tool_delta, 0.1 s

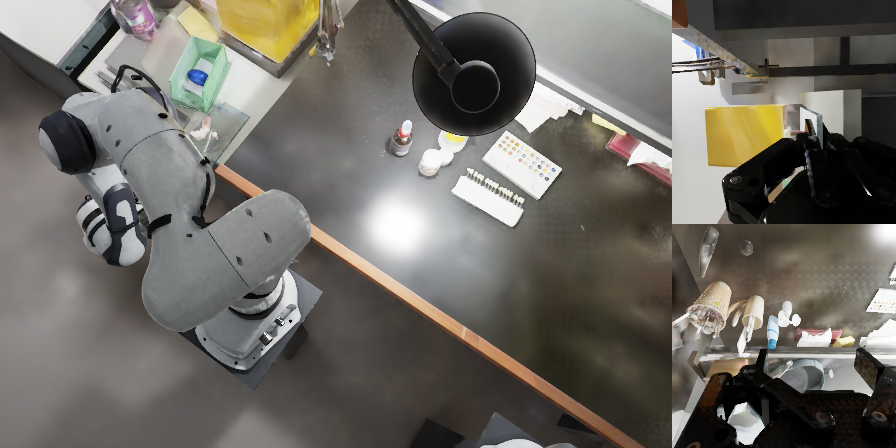R 591 627 64, 28 88 39, -82 1 57, 87. L -339 1169 521, 75 -2 66, 0 100 3, 6. Camera 1206, 0 96 29, 100 0 0

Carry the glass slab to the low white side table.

R500500500500500500501 L500506500500500500494
